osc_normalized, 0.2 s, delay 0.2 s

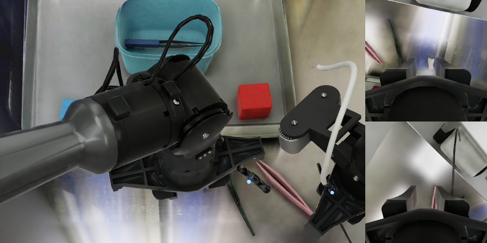R 175 -207 65, -1 0 -100, -67 74 1, 32. L 195 -27 61, 0 -5 -100, -18 98 -5, 31. Camera -4 2 713, 39 -3 -92, -3 -100 3

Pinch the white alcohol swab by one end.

[0.000, 0.000, 0.000, 0.000, 0.000, 0.000, 0.25, 0.001, -0.001, -0.010, 0.000, 0.000, 0.000, 0.26]
